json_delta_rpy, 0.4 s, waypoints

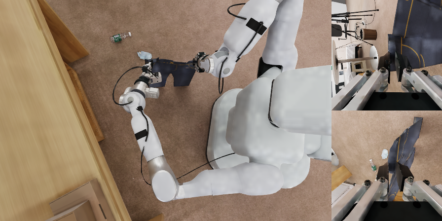R 301 -279 506, 29 -37 -88, -20 88 -44, 12. L 512 -237 504, -2 -87 -50, -11 50 -86, 11. Camera 363 163 1441, 3 -17 -98, -98 -19 0

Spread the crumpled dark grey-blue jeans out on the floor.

{"right": {"position": {"x": -5.9, "y": 25.8, "z": -25.3}, "rotation": {"roll": 16.8, "pitch": 3.6, "yaw": -0.4}, "grip": 0.00}, "left": {"position": {"x": -6.6, "y": 28.2, "z": -22.6}, "rotation": {"roll": 12.5, "pitch": 2.7, "yaw": 0.4}, "grip": 0.00}}
